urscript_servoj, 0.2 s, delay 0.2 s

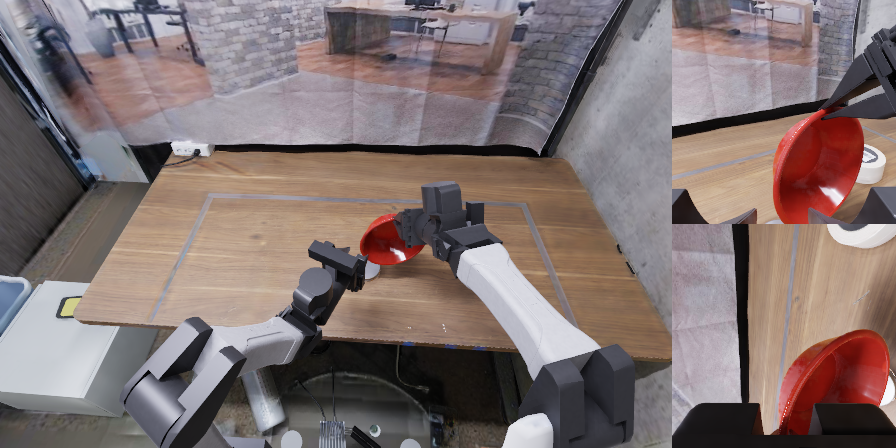R joints 18 96 85 -26 8 95, 469 -77 238, 79 11 -61, -60 -9 -80, 6. L joints -34 95 41 54 -9 0, 413 8 172, 91 -42 0, -42 -91 0, 44. Camera -59 23 824, 65 4 -75, 6 -100 -1
servoj([0.3095, 1.6781, 1.4775, -0.4574, 0.1349, 1.6642]) # right
rq_move(234) # right
servoj([-0.5850, 1.6558, 0.7183, 0.9437, -0.1523, 0.0059]) # left
rq_move(104) # left

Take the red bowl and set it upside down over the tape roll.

servoj([0.2834, 1.7326, 1.5253, -0.4312, 0.1033, 1.6447]) # right
rq_move(255) # right
servoj([-0.5936, 1.6570, 0.7742, 0.7298, -0.1904, -0.0436]) # left
rq_move(103) # left
